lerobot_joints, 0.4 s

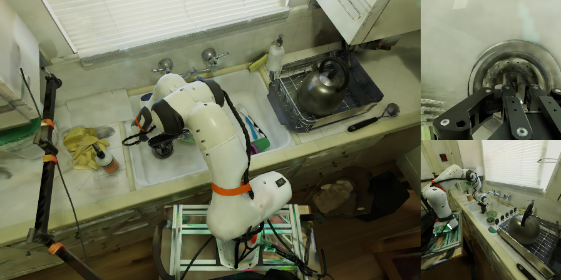R joints 31 59 6 -101 0 145 13, 407 348 -189, -27 -7 -96, -38 93 4, 14. Camera -174 107 1075, 45 0 -89, 0 -100 0
{"j1.pos": 31.3, "j2.pos": 59.1, "j3.pos": 6.2, "j4.pos": -101.4, "j5.pos": -0.1, "j6.pos": 144.9, "j7.pos": 12.5, "grip.pos": 16}

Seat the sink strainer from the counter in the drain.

{"j1.pos": 31.6, "j2.pos": 58.6, "j3.pos": 6.0, "j4.pos": -101.9, "j5.pos": 0.0, "j6.pos": 144.9, "j7.pos": 12.5, "grip.pos": 29}
